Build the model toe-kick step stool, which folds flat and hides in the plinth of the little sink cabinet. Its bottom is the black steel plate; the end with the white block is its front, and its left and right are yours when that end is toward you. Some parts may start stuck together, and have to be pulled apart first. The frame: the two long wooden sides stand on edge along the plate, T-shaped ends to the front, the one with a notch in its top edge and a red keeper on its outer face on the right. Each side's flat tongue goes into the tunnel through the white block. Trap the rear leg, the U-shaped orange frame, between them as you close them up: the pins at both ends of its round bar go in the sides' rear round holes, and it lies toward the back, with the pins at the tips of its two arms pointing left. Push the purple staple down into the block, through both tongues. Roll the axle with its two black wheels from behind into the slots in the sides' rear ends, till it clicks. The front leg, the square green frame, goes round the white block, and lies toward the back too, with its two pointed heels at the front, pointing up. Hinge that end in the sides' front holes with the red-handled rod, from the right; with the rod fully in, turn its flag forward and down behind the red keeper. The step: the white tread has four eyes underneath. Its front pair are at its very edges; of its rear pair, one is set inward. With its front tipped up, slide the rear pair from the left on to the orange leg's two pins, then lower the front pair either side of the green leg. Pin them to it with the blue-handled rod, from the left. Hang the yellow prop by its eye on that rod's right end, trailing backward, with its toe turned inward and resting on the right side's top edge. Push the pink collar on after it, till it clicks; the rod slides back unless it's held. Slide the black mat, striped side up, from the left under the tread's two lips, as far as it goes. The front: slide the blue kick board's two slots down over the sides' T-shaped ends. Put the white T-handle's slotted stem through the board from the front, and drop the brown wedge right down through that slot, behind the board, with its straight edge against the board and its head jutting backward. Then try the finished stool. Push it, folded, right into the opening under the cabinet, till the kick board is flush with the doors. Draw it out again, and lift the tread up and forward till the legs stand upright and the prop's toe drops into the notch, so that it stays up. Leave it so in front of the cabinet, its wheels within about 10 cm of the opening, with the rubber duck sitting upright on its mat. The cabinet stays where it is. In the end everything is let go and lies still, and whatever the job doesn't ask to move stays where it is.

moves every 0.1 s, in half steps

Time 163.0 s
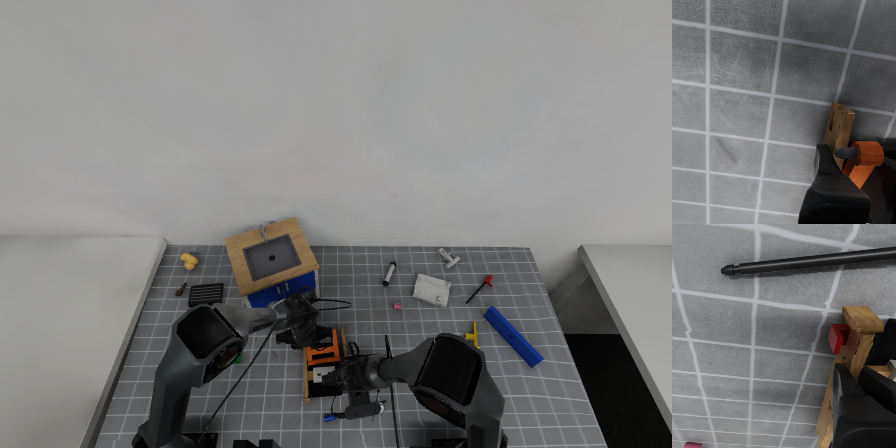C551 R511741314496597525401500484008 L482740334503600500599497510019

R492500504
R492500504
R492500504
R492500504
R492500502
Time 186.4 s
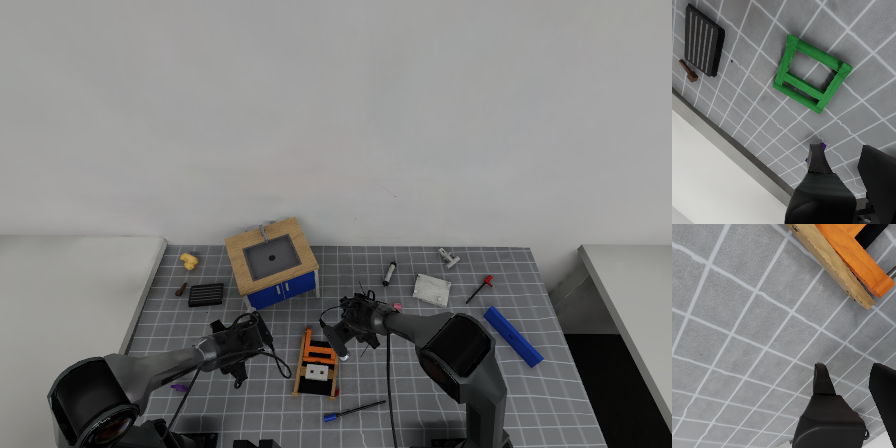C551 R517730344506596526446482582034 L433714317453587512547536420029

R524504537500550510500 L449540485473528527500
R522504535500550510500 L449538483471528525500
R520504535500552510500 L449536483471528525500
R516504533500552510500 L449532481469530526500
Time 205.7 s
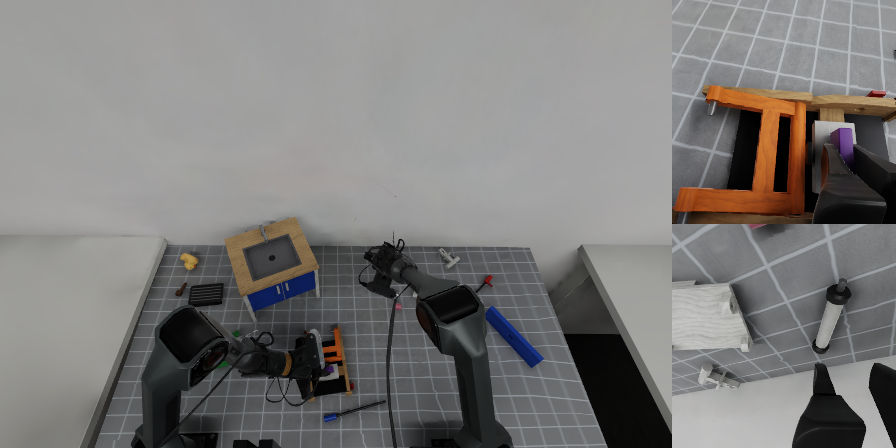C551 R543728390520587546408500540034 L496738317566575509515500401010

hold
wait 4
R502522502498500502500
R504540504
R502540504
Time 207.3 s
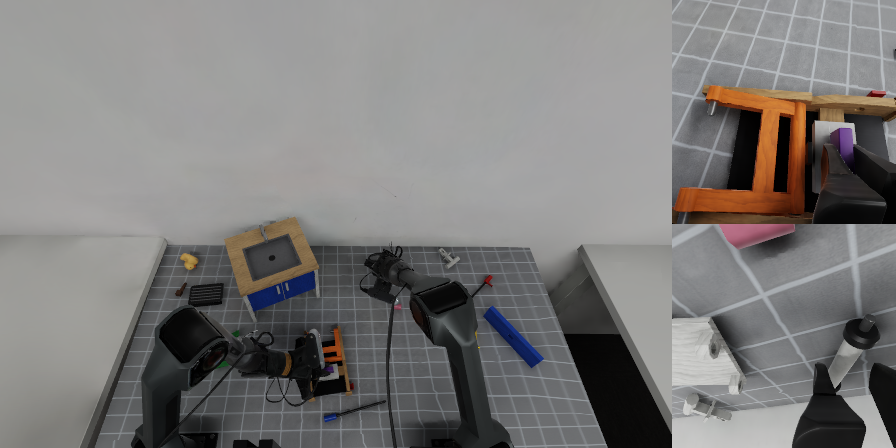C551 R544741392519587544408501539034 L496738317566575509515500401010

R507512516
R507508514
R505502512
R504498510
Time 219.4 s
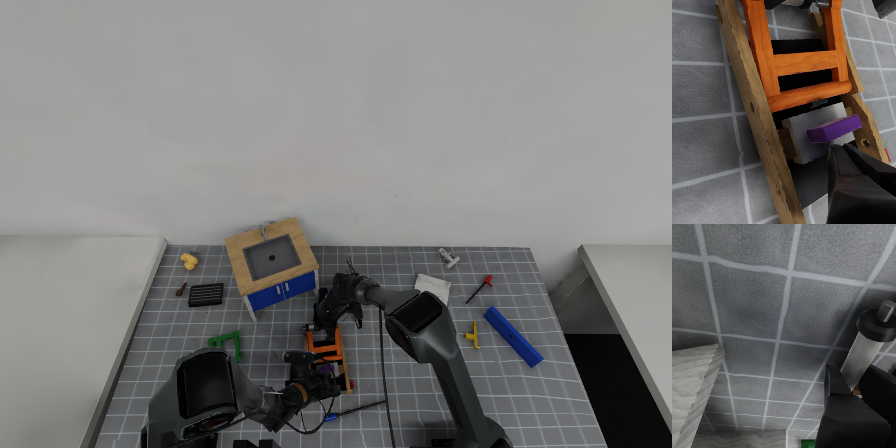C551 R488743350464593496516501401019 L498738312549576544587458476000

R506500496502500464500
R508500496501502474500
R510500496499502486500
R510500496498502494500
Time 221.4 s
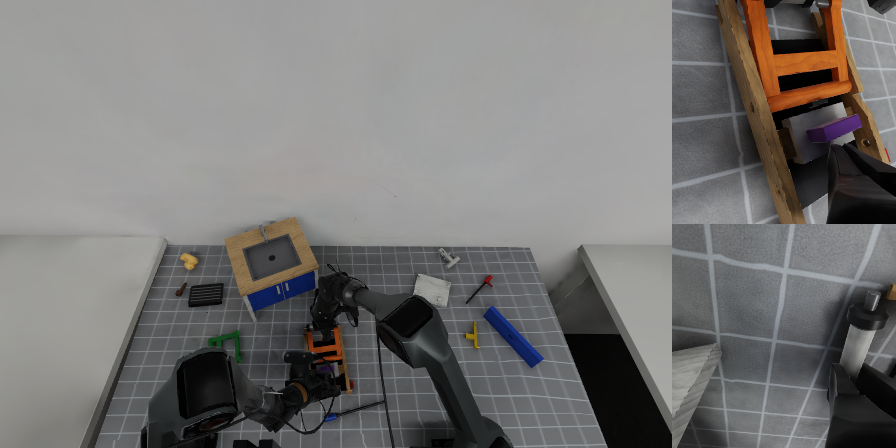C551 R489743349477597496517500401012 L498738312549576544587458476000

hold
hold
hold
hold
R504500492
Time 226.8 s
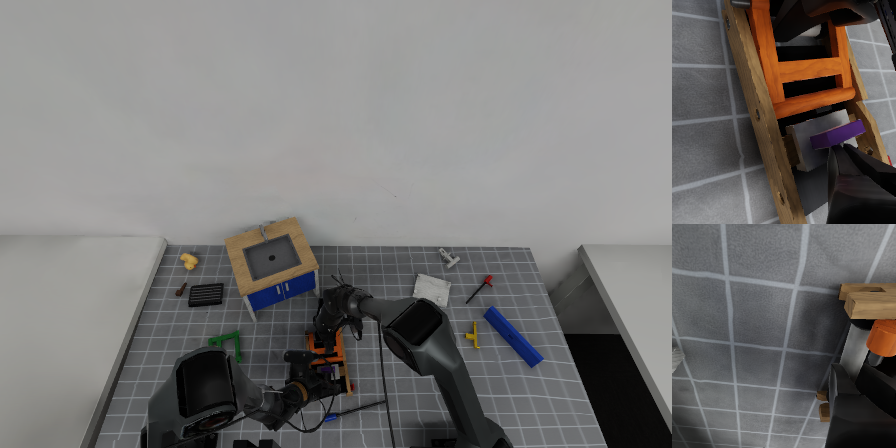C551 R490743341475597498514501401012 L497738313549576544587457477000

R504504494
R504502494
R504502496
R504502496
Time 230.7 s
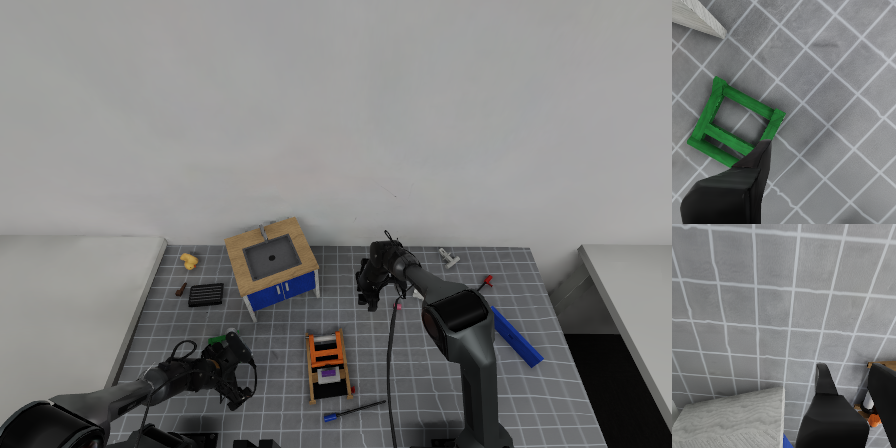C551 R521725364479598502507504400032 L440728311516596521561507421099

R581492562516502495500 L449492515491530520500
R583490560514502495500 L447494517487528521500
R583490560514502495500 L447496519485528519500
R585490556516502493500 L443500527483528519500
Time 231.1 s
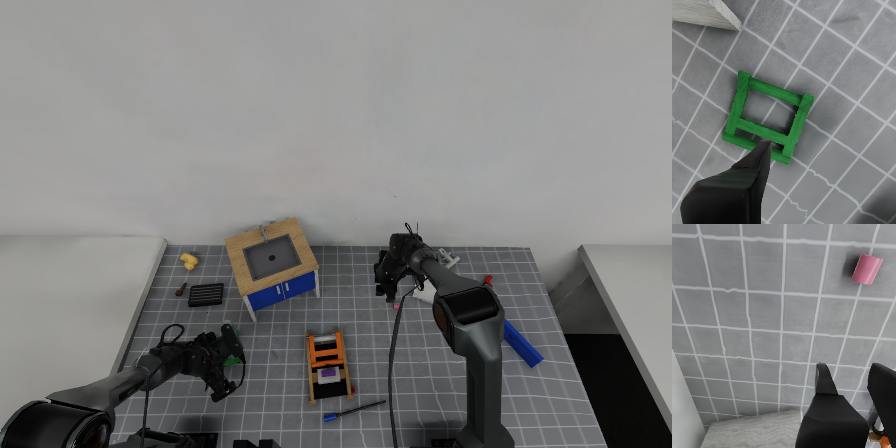C551 R533725370481598505505506400032 L432727315509598516549509413099

R587492554516500491500 L442502535483530517500
R587492552516498491500 L442504541481530517500
R589492552516494491500 L436508541481530515500
R590492548515492489500 L430512542479528513500
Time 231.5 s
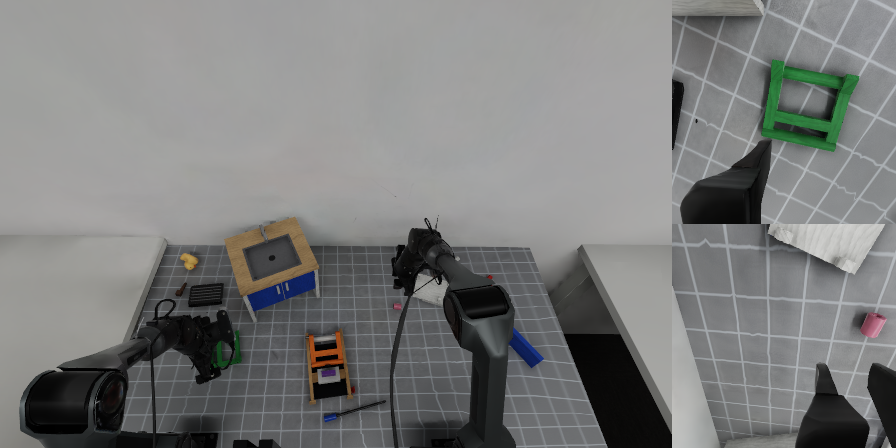C551 R547725376484598509505509401032 L422727324503600509535507407099

R592492545515490487500 L428514540477528511500
R594494545515486485500 L451510522482520509500
R596496543515482483500 L474506505488514505500
R594496541515480483500 L490504495490506502500
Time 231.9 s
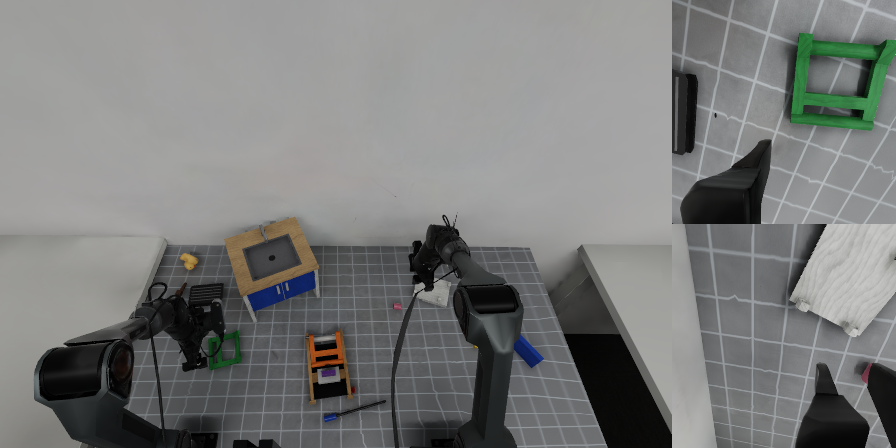C551 R560726380489599511512512401032 L415728329500600503526503404099

R596498539513476481500 L496504492492504500500
R596498539513472481500 L498504492492504500500
R590496538513472481500 L498502492492504500500
R592496533511470479500 L498502494
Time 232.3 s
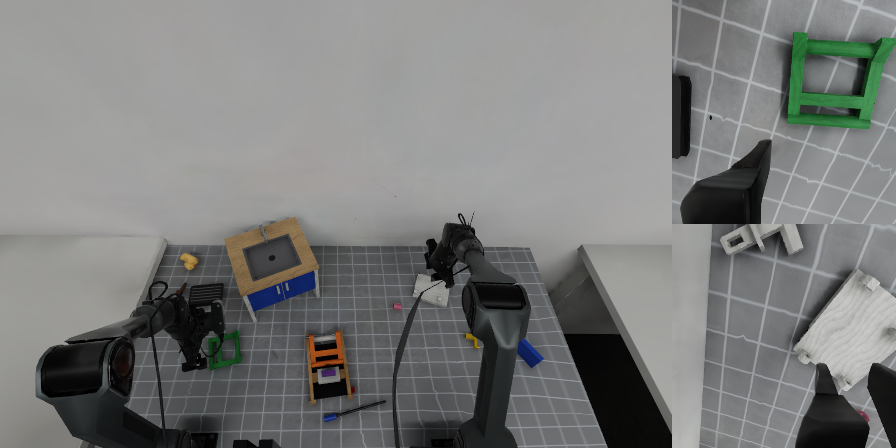C551 R574728383495599512526513404032 L415729329500600501525500403099

R596496531511470479500 L498500496
R592496529511472479500
R595496525509472480500
R597494525509470478500
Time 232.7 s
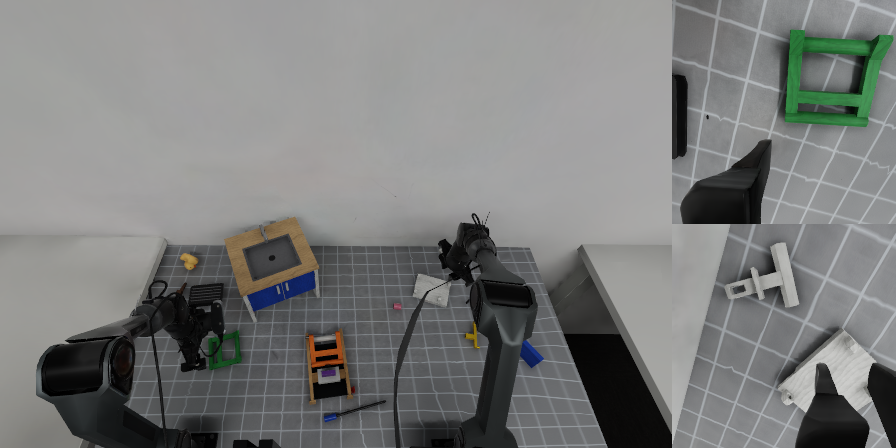C551 R587729385501599512541511409032 L415729328500600499525499403099

R595492523509470480500
R597492521507470478500
R597492519507472478500
R593492517507474480500
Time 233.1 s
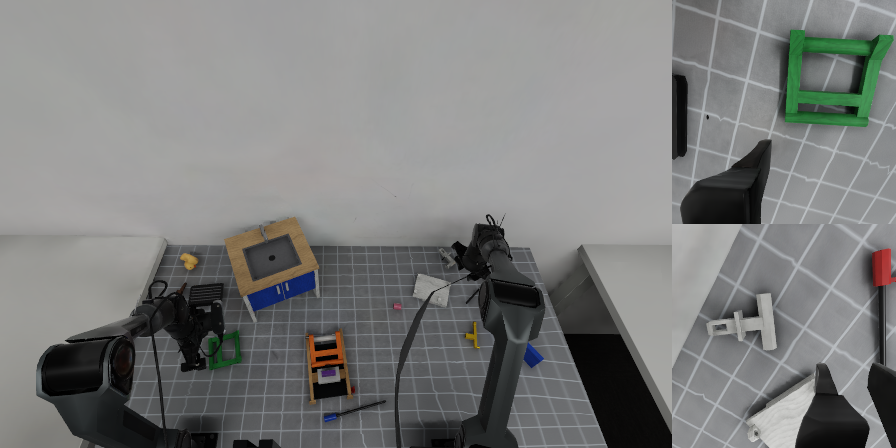C551 R600731385507599512555506416032 L415729328500600499525499403099

R569490517507480484500
R561488515507482486500
R555488517507484486500
R553488517507484486500
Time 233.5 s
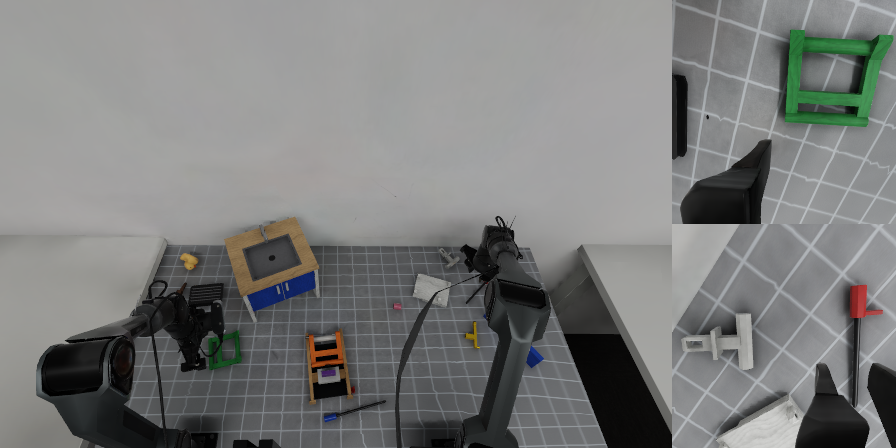C551 R608732384510599511562502421032 L415729328500600499525499403099

R551486517507486486500
R545486518507488488500
R541486518507490490500
R539486516507490490500
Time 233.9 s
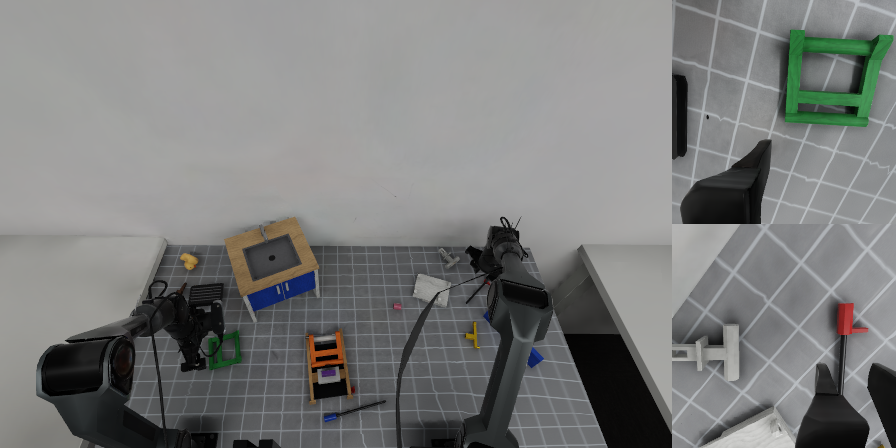C551 R612732384512599511565500424032 L415729328500600499525499403099

R539486514507490490500
R537486514507490490500
R535484516507492490500
R529484519509494490500
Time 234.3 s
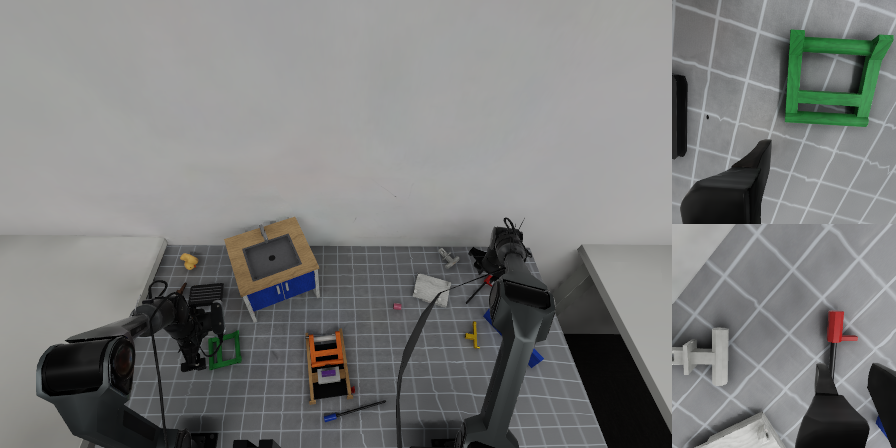C551 R615732384514599510568498426032 L415729328500600499525499403099

R523484519510496492500
R521484519510496494500
R519484519510496494500
R519484519510496494500
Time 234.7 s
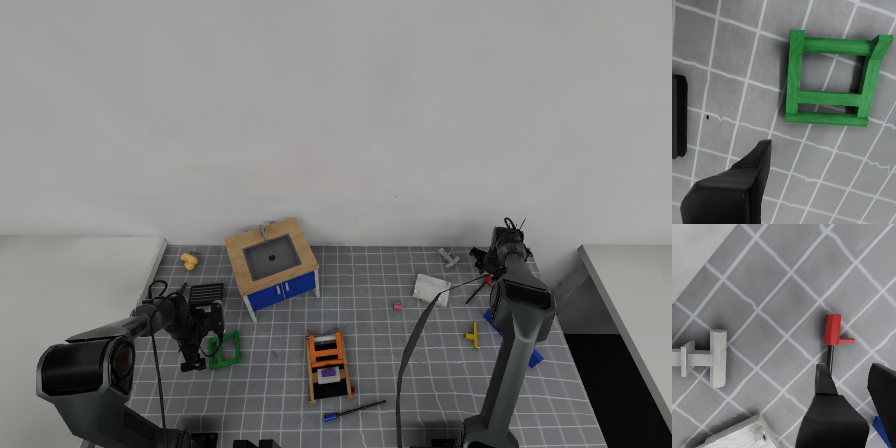C551 R616732384514598511568498427032 L415729328500600499525499403099

R517486517510498494500
R513488513508498496500
R506492510
R502492504
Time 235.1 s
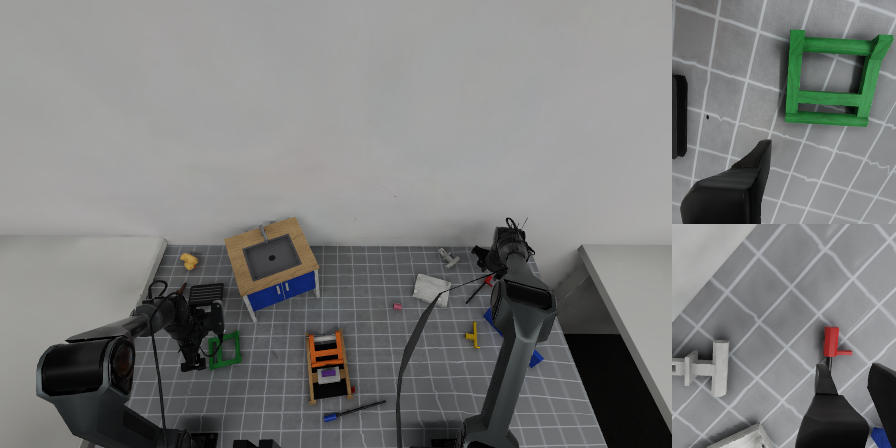C551 R617731386516598514569499428032 L415729328500600499525499403099

R500494504
R500496502
hold
hold
R515518511 L508526504502498502500
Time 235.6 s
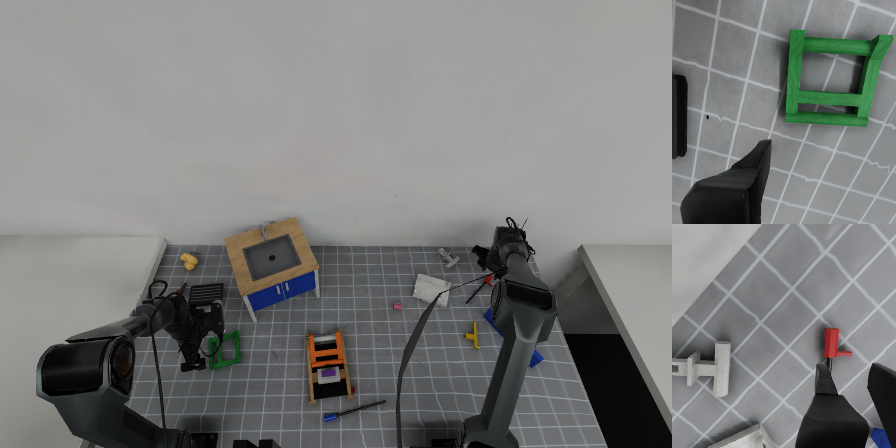C551 R618731387517597515569499428032 L415729328500600499525499403099

R527538521 L514546505
R525540515 L514544505
R516550505 L512544505
R508550502 L510542501
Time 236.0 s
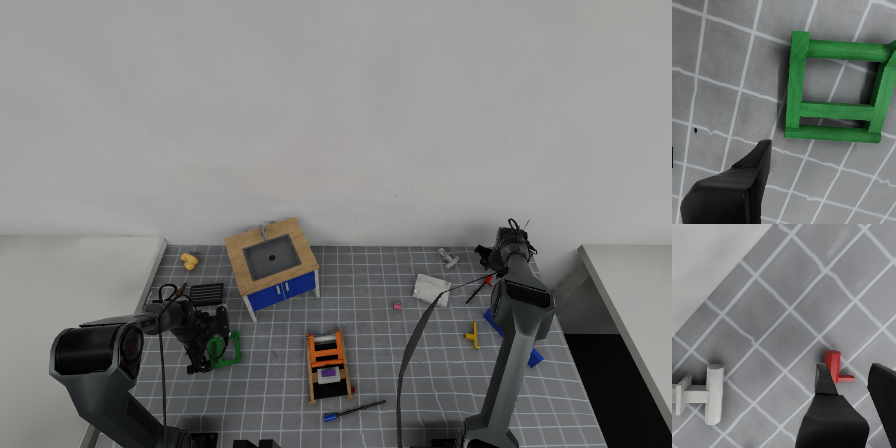C551 R622735389517597516569499428032 L416736329499600498525499403099

R504544504 L508538500
R502542504 L506524500
R502538502 L504512498
R504534502 L504506498
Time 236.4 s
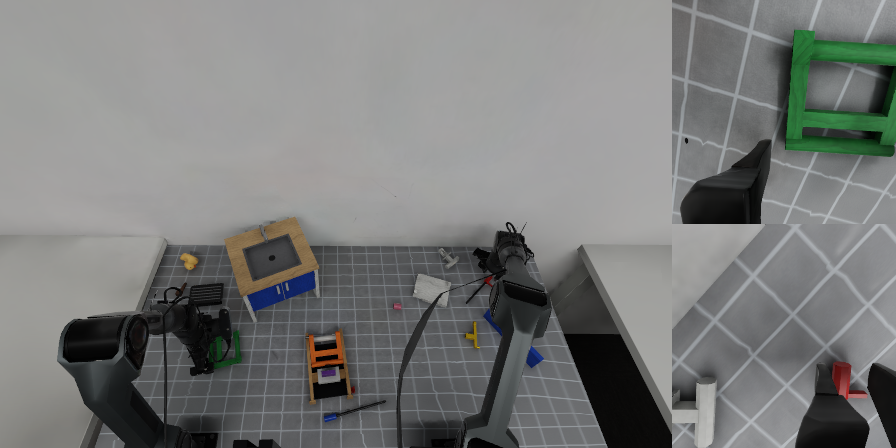C551 R622740390517597516569499428032 L416739329499600499525499403099

R502526500 L506504498
R500518498 L506504496
R500514496 L504510496
R498512496 L504514498
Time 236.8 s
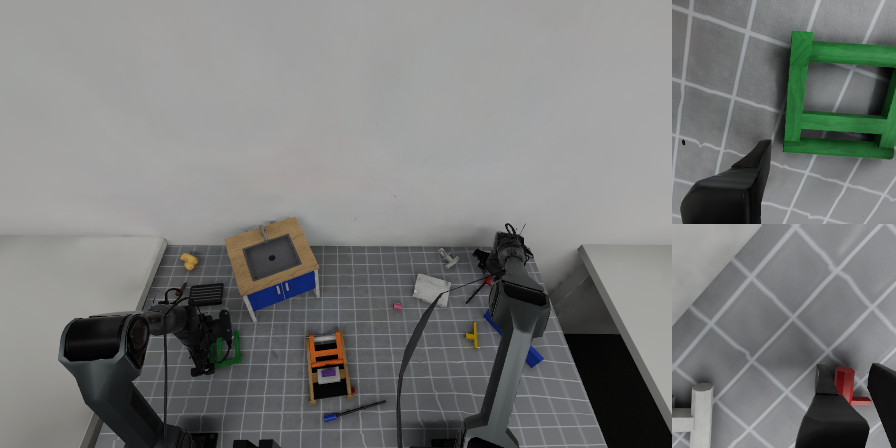C551 R623742391517597516569500428032 L417740329499600499525499403099

R498512496 L502512498
R498512496 L502514500
R498512496 L502516500
R500508496 L502514500
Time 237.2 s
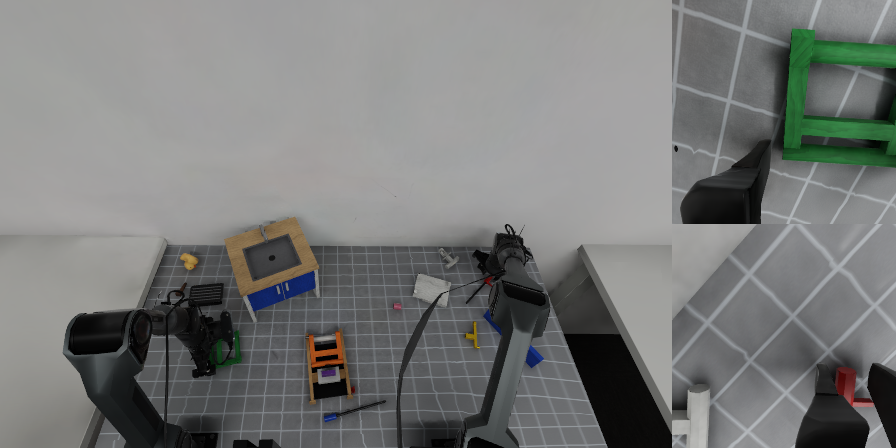C551 R623743390517597515569499428032 L417742329499600499526499403099

R500504498 L502506500
hold
hold
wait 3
R500500500500500498467 L502502498500500502460
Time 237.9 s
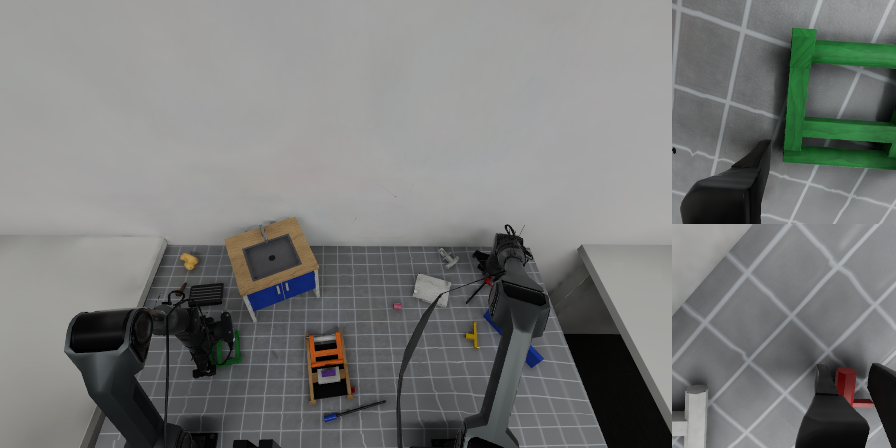C551 R623743390517597515569499428025 L417743329499600499526499403092

R500500500500500498467 L502502498500500502460
R500500500500500498483 L500502500500500500460
R498500500500500498488 L500502500500500500460
R498500500500500500488 L500502500500500500460
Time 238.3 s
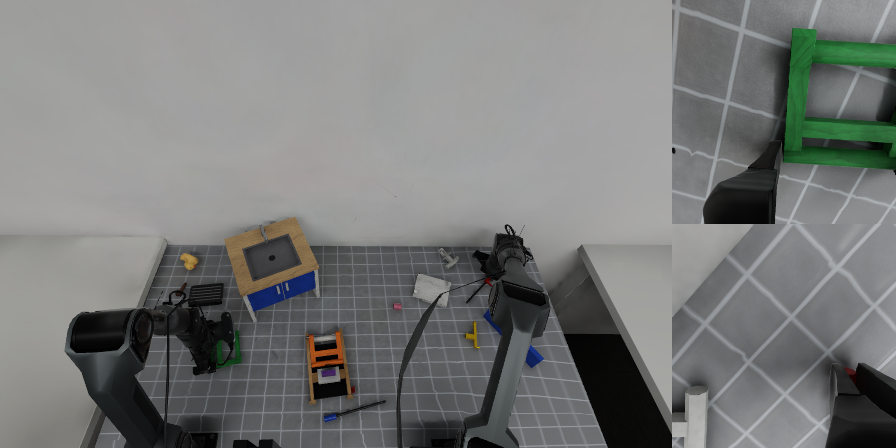C551 R623743390517597515569499428012 L417743329499600499525500403084

R498500500500500500488
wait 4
R494474498 L504474498500502500490
R492448496 L506446496
R465446488498506502490 L517440481500514502490
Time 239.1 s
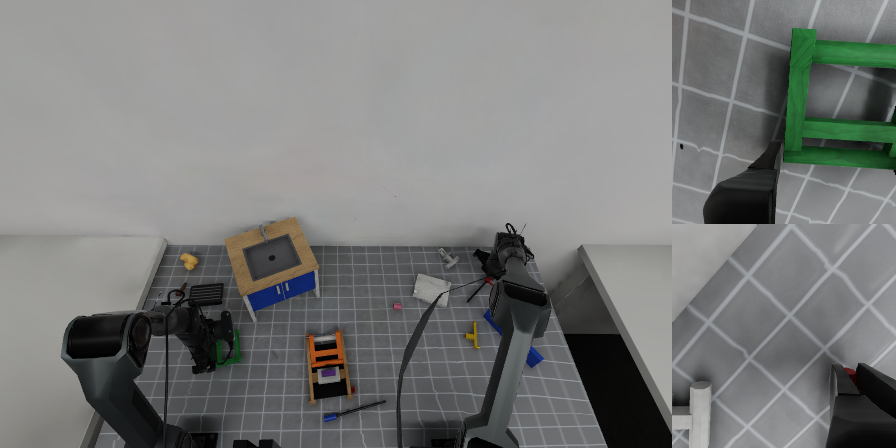C551 R622740390517597515569499427012 L418739329498600500524500403084

R439454479498512502490 L526444467500524502490
R419468474496516504490 L534454456500530504490
R439484481496512504490 L522468465500522502490
R443486479498512502490 L520474465500522502490
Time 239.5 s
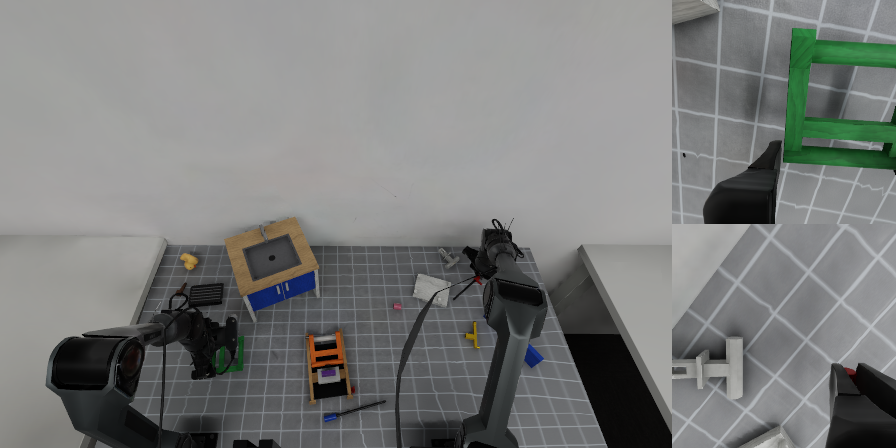C551 R611735387516598513564499423012 L422734323497600501512501401084

R438486469498514502490 L520474465502526504490
R430484461500518502490 L526474457500532504490
R449486477502512502490 L516480467500524504490
R447486475502512502490 L517482473500524504490
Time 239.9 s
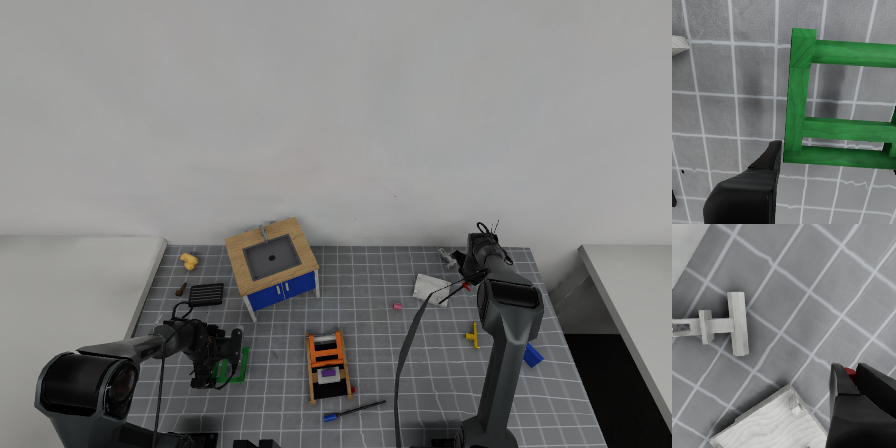C551 R601734381516598510558499418012 L426731318496600502498502400084

R442486469502512502490 L519482477502526504490
R436486457500518500490 L521480475502530504490
R450488470500512500490 L513484481500522502490
R448490469500514500490 L513484485500522504490
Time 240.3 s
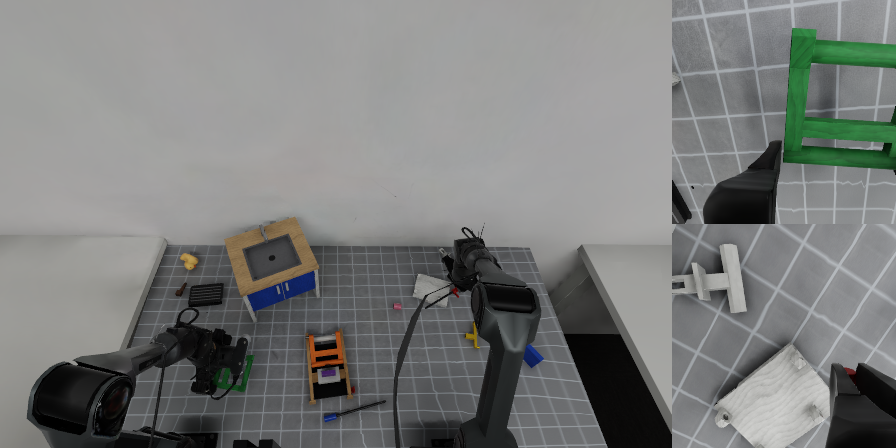C551 R592733374517598508552498414012 L429730315495600504485503401084

R444492463502514500490 L517484489500526504490
R436494453500520500490 L521482487502530504490
R452496468500514500490 L515484489500524504490
R450498470500516500490 L516486493502524504490
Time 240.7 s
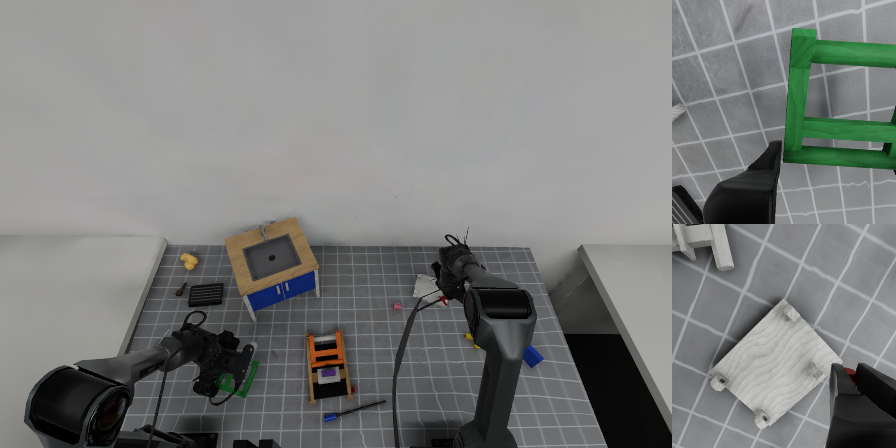C551 R582732368518598506544498410012 L432729314494600505471503404084

R442500465502518500490 L520486497502526504490
R434502455502524500490 L524482499502530504490
R448502469500516500490 L518484501502522504490
R448504471502518498490 L520482507504524504490
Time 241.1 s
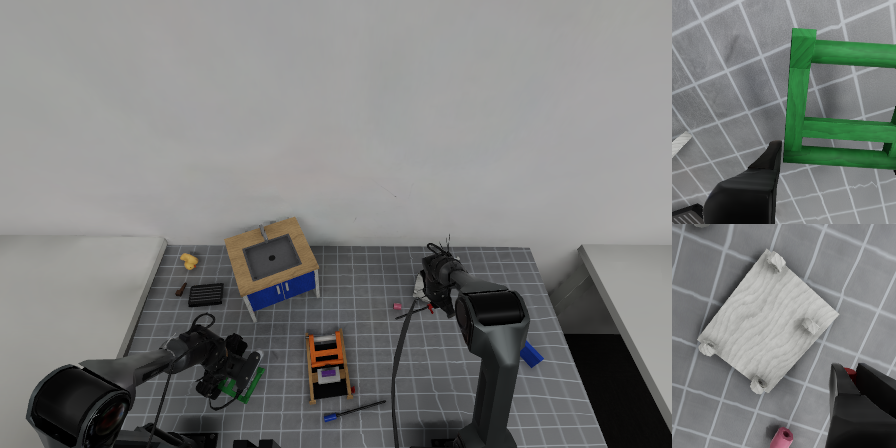C551 R573733362519598505535498406012 L435728313493600506458502409084

R442506467502522496490 L527480511504526504490
R434508457502528496490 L533480512504530504490
R450504468502520498490 L522482509504522504490
R463518474502516498490 L530484508504528504490
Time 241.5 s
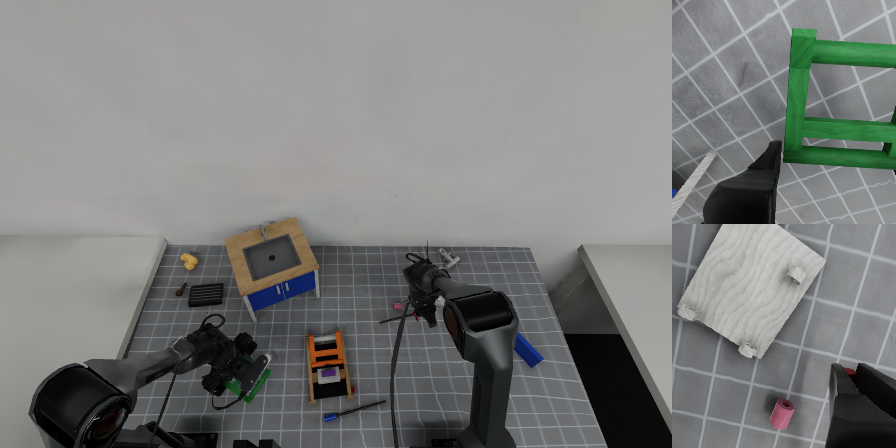C551 R563735356521598504524499403012 L440727315493599509446504416084

R469534476502516496490 L543482510504536506490
R479544481500512496490 L557480511504544508490
R489548487498506498490 L561480511504548508490
R500532492 L567480515504548508490
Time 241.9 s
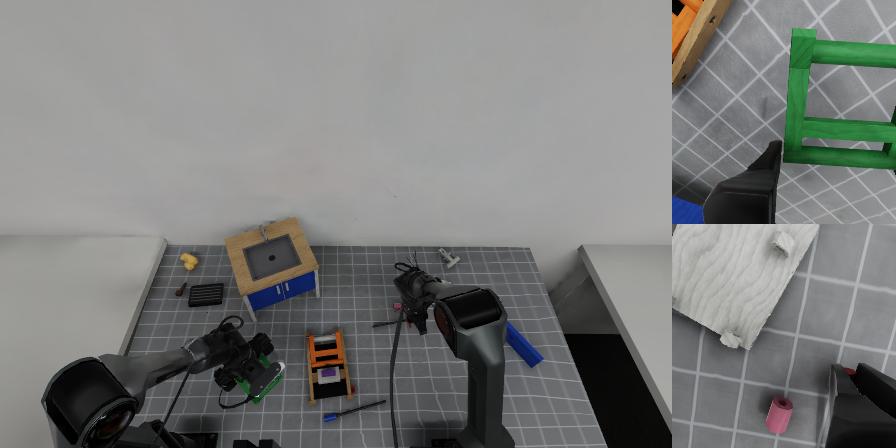C551 R560741354522597504519500402012 L449725316493599514427504431084

R502516494 L573480516504548508490
R504506496 L579480520506544508490
R504504494 L581482522506542508490
R504504494 L567484519504534508490
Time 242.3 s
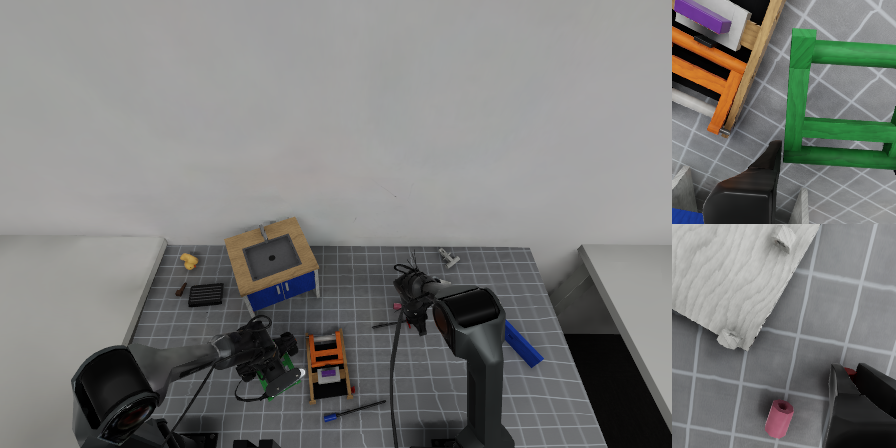C551 R559742354522597505519500402012 L463724320494598519413504452084

R504504494498502498518 L567486521504530506490
R504504494498502498518 L571488522504528506490
R504502496498502498513 L579490526504528506490
R504502496 L555490519504520504490
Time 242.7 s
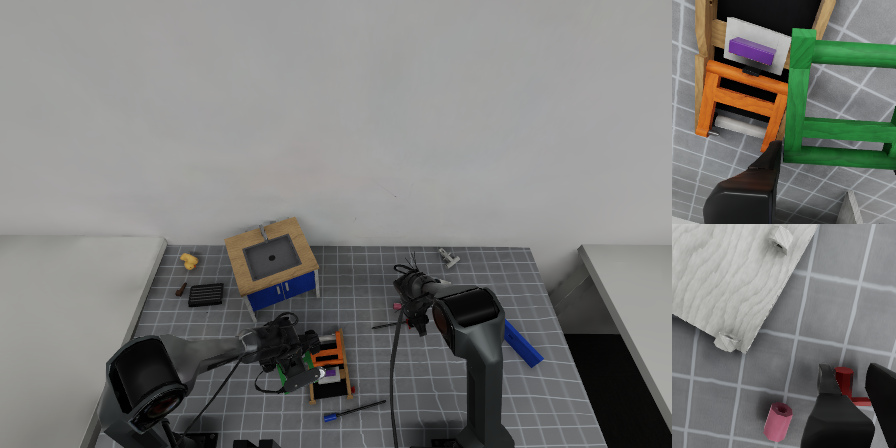C551 R560742354522597504518500402029 L475724324495598521406503466084

R502502496 L555490517504520504490
L559492515504520506490
L567492517504522506490
L559492515504520504490
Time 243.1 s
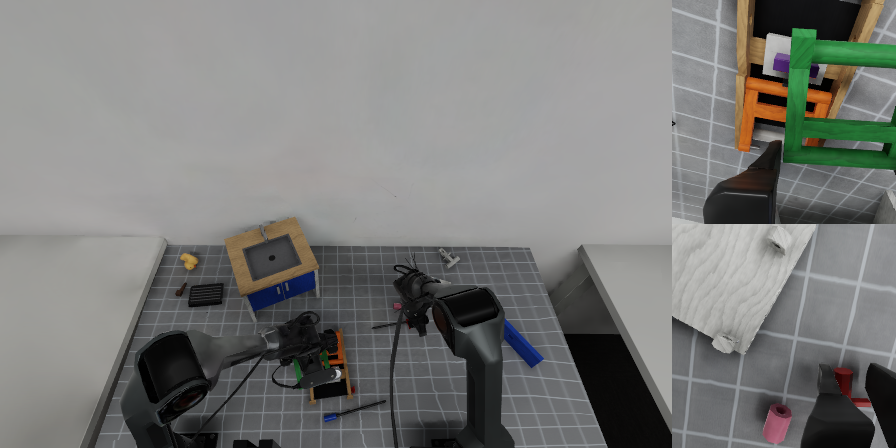C551 R560742354523597504518500402029 L486725326496597524403502476084

R500490498 L547496510504516504490
R498482498 L534500506504512504490
R496478500 L528500505502510504490
R492474502 L522498505502508504490
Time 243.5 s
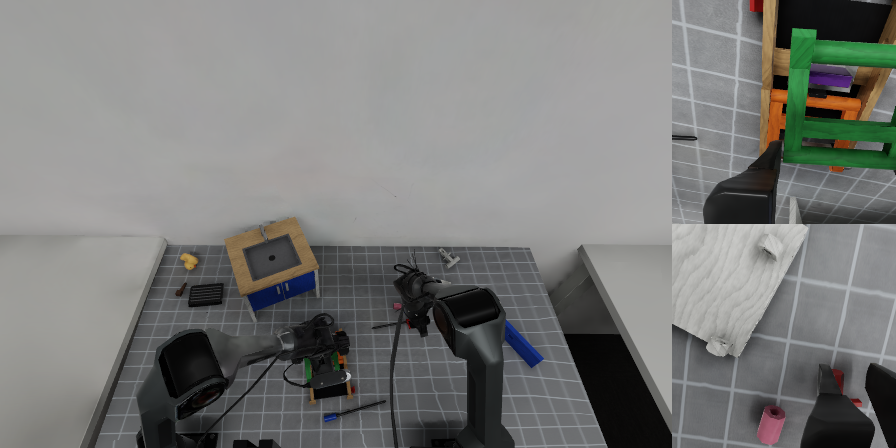C551 R561741353524597502517498402029 L492727327496597525402501483084

R490476504 L520494505502506502490
R488478507 L516492503502506502490
R486478507 L516492503502506502490
R486478507 L514492503502506502490
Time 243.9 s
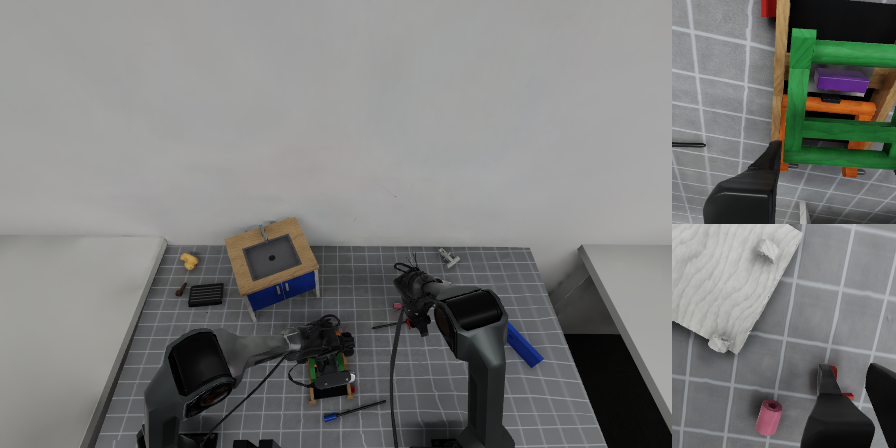C551 R561739352525597502517497402029 L494728327497597525401500485084

R490482506502504508500 L510490503
R492486506501510512500 L504488504
R492488508502508510500 L502486504
R497488510502506508500 L502484504
